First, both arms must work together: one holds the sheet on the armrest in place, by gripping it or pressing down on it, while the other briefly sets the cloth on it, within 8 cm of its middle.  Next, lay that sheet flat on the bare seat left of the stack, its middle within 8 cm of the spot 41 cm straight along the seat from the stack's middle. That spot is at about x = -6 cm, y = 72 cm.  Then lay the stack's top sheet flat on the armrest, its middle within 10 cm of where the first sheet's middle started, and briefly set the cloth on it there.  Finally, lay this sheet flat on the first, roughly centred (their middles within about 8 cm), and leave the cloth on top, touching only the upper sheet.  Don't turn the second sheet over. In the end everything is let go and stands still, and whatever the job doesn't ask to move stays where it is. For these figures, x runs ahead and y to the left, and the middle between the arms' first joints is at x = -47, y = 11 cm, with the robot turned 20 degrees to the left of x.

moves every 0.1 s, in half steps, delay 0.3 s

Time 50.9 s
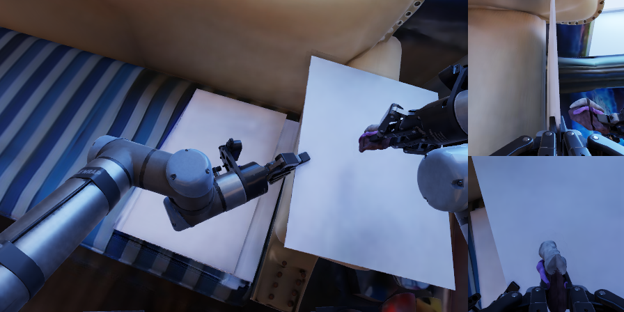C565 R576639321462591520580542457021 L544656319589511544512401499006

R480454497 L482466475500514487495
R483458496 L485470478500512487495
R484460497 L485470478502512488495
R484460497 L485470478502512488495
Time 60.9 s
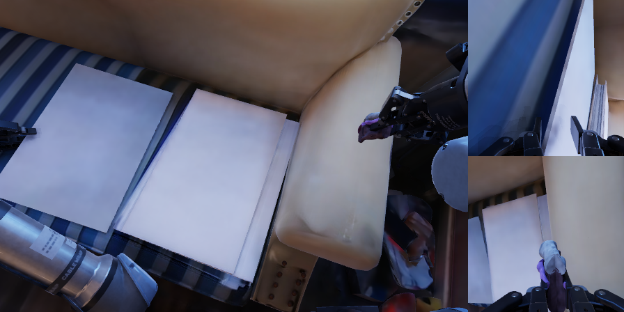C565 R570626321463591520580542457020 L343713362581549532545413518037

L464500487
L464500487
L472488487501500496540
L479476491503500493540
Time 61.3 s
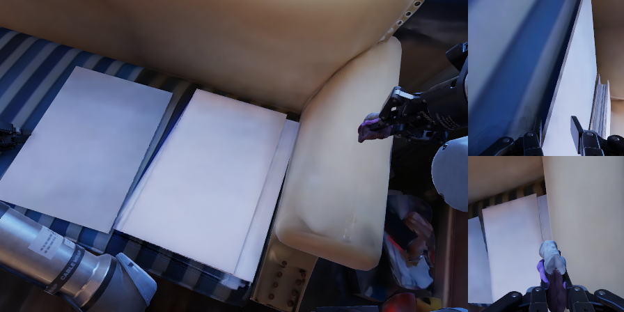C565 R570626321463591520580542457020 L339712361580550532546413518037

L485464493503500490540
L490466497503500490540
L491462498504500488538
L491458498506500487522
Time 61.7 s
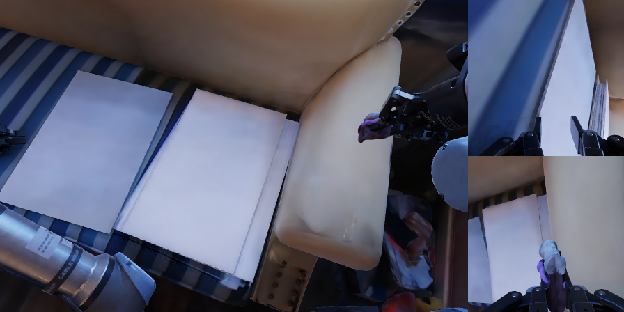C565 R570626321463591520580542457020 L336711359581549532545413518043

L493456497506500487511
L494460498506500487512
L494460498506500487500
L494458498506498487500
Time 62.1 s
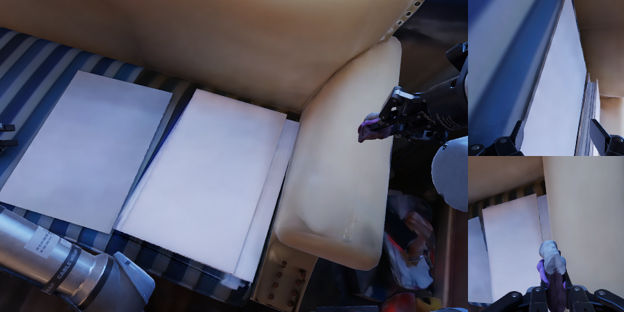C565 R570626320463591520580542457020 L335706359583544533541410517081

L493456499506498487500
L493460499504498488500
L496472499505500491500
L497482500502500494500
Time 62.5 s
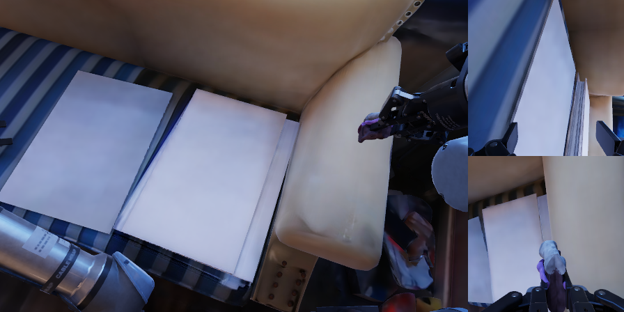C565 R570626320463591520580542457020 L334701359586539534536408515088

L497490500
L499496502
hold
hold
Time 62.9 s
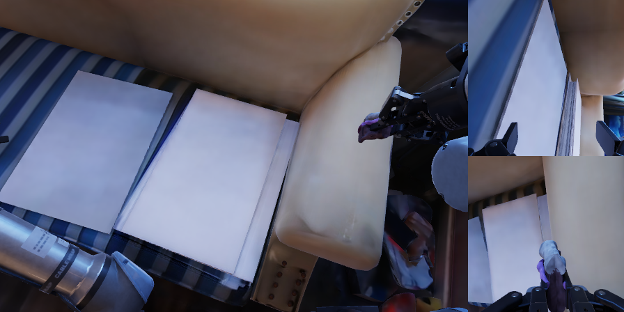C565 R570626320463591520580542457020 L333697358587535535532406513088

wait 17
L509500502499502502500
L535500510495508503500
L577500526489518507500
L628500538484528510500
L682500551478540518500
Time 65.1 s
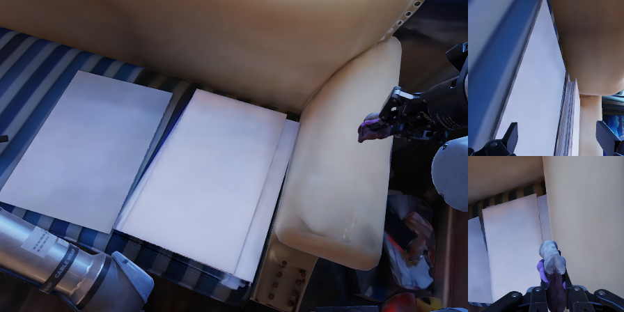C565 R570626320463591520580542457020 L333697359587534535532406513088

L732502555471550523500
L778504553467558532500
L725502539473546527500
L751504529471550536500
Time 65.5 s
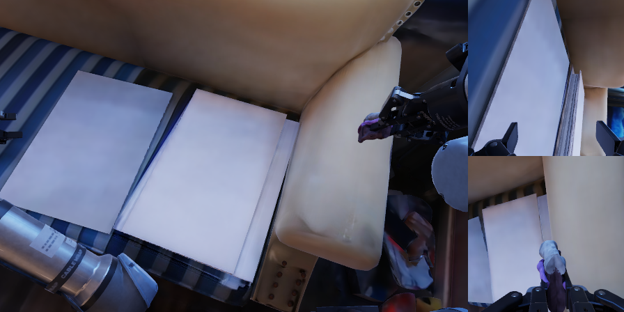C565 R570626320463591520580542457020 L347698363589539523537408515088

L775506515472554544500
L721504508478544537500
L756504497478548547500
L780504480481552556500
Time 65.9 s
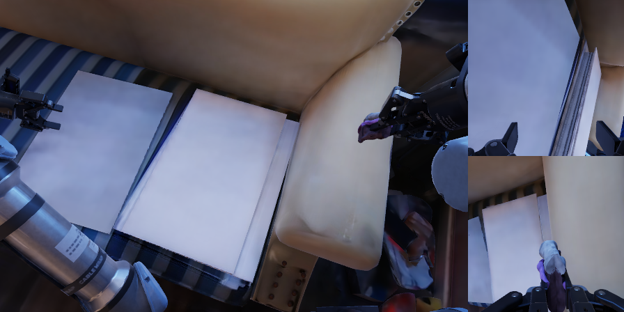C565 R570626320463591520580542457020 L377698369586552498551416517088

L727502479485542547500
L755502463488544557500
L771500446494546565500
L717498453497536552500
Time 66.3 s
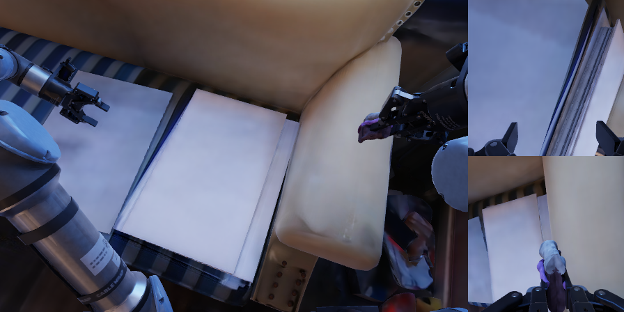C565 R570626320463591520580542457020 L408699369572565475569429512088

L738496437505538558500
L749490420514536562500
L697490433514528550500
L713486417520528555500
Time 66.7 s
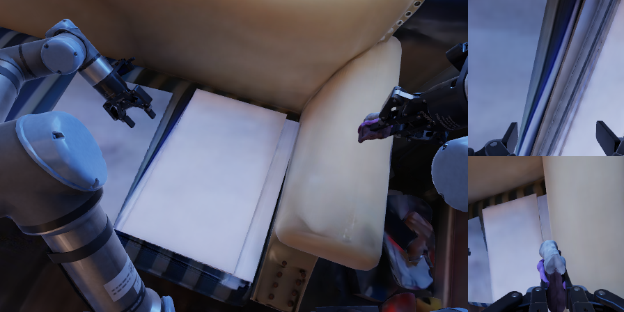C565 R570626320463591520580542457020 L438700364549578461585448501088

L717480402529528554500
L731474385537528556500
L682476405533522542500
L675472397537520537500
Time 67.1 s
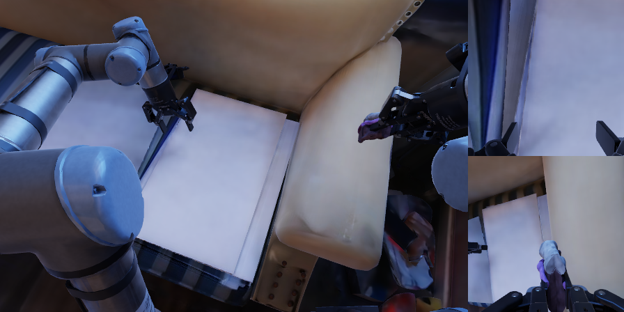C565 R570626320463591520580542457020 L464699355524589461594469487088

L665470394541516533500
L662466387543516529500
L654464385544514525500
L633464391541512520500
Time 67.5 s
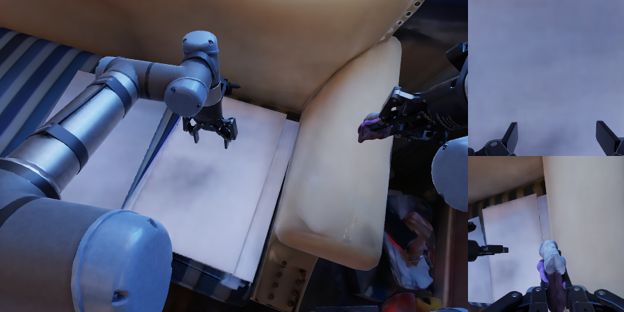C565 R570626320463591520580542457020 L489696343502596472596491474088

L607468409536508513500
L576474430527506508500
L548482456517504504500
L527488473510502503500
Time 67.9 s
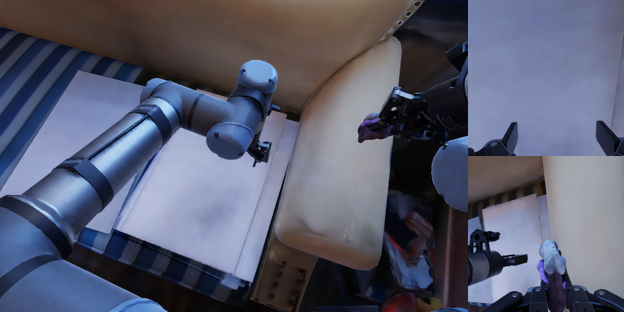C565 R570626320463591520580542457020 L507693330489599490594507468088

L514494486
L506496492
L503498497
hold
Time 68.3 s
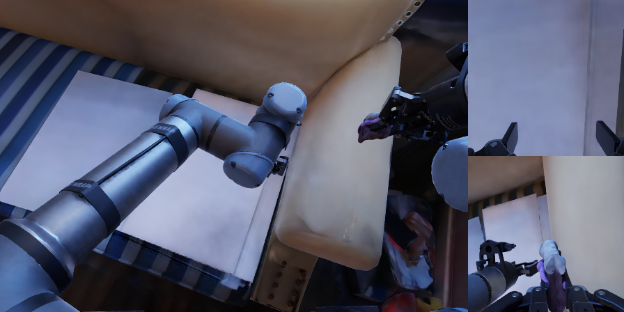C565 R570626320463591520580542457020 L514690324487599498594512467088

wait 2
L501510498
L501522498
L501534498
L501544498
L501550498
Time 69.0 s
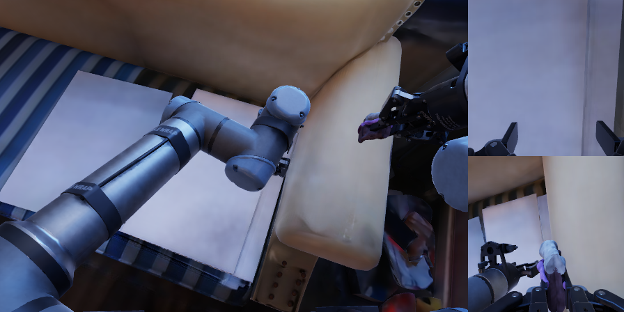C565 R570626320463591520580542457020 L515690323486599500593513467088

L501552498
L500554500
L500546500
L500546500
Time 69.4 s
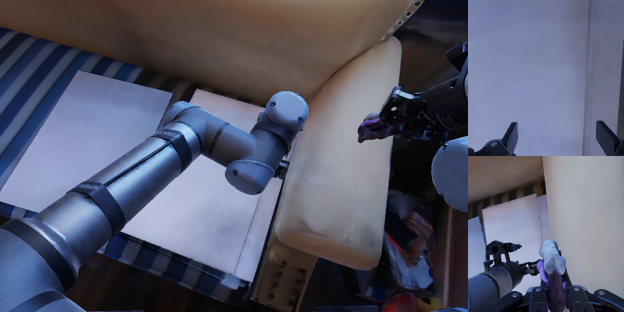C565 R570626320463591520580542457020 L515694323486599500593513467088

L500546500
L501548498
L501544498
L500538497
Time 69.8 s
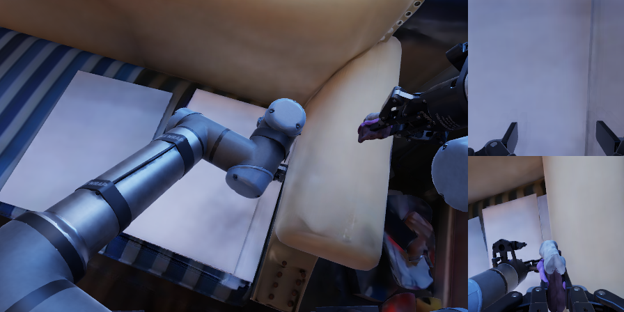C565 R570626320463591520580542457020 L515700323486599500593513467088

L498534499
L488524503
L477518507
L466512511
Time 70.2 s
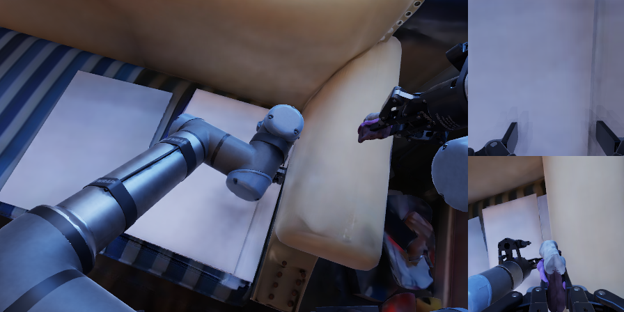C565 R570626320463591520580542457020 L515705323486599500593513467088

L458508515
L455506515
L453502517
L451502517
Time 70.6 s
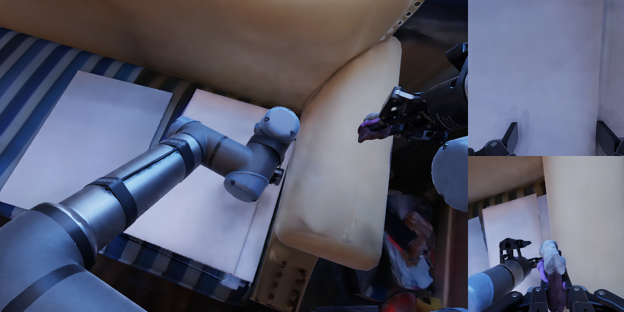C565 R570626320463591520580542457020 L513707324486599500593513467088

L453500517
L453500517
L453500517
L453502517
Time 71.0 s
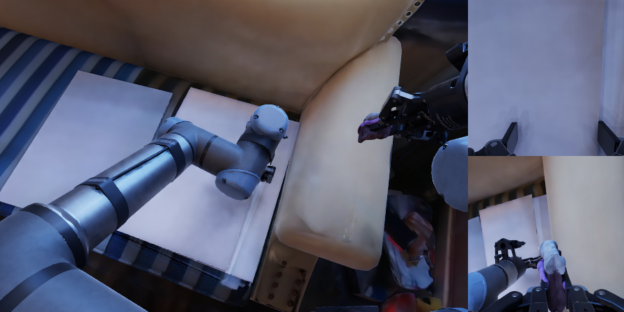C565 R570626320463591520580542457020 L508707325486599500593513467088

L452502515
L451502517
L453500517
L466490511
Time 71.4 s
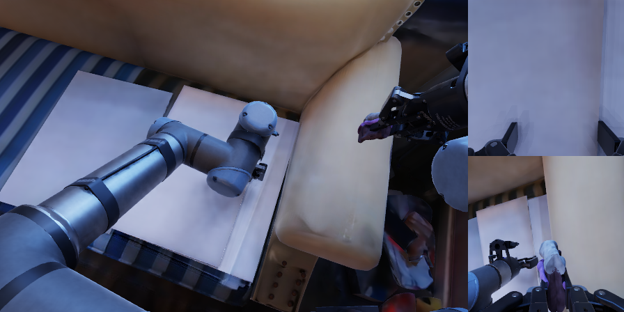C565 R570626320463591520580542457020 L502707327486599500593513467088

L478480508500500497500
L488470506497498488500
L492464504498496478500
L493462502495492465500
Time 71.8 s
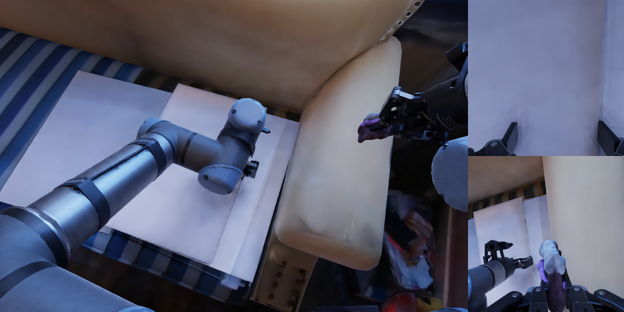C565 R570626320463591520580542457020 L497707329486599500593513467088

L492460504495490455500
L490460502494488449500
L491458505495486445500
L491458505494486444500
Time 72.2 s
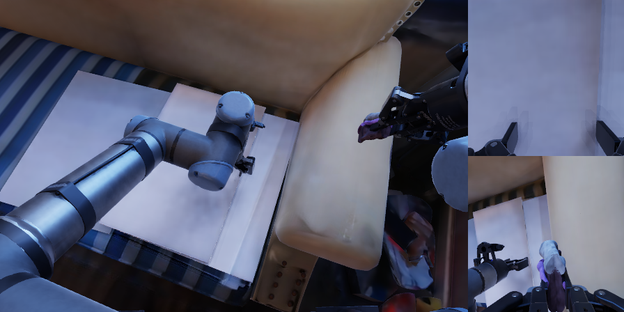C565 R570626320463591520580542457020 L496703329494600498595505468088

L489456507495486442500
L489456507495486442500
L489456507495486442500
L489456507495488442500
